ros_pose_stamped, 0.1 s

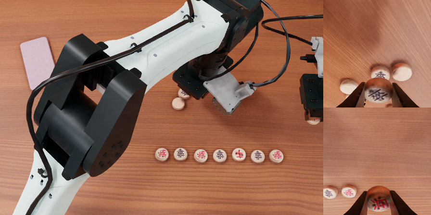R 288 -261 85, -1 1 -100, -3 -100 -1, 23. L 358 -43 59, 10 8 -99, -75 66 -2, 23. Camera -7 20 707, 44 1 -90, 1 -100 0
right_pose: {position: {x: 0.2879, y: -0.2612, z: 0.0847}, orientation: {x: -1.000, y: 0.015, z: 0.003, w: 0.003}}
right_gripper: {position: 0.0229}
left_pose: {position: {x: 0.3585, y: -0.0428, z: 0.0587}, orientation: {x: -0.414, y: 0.908, z: 0.015, w: 0.061}}
left_gripper: {position: 0.0228}

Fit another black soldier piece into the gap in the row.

right_pose: {position: {x: 0.2880, y: -0.2610, z: 0.0847}, orientation: {x: -1.000, y: 0.014, z: 0.003, w: 0.003}}
right_gripper: {position: 0.0000}
left_pose: {position: {x: 0.3095, y: -0.0017, z: 0.0787}, orientation: {x: -0.643, y: 0.764, z: 0.005, w: 0.043}}
left_gripper: {position: 0.0000}
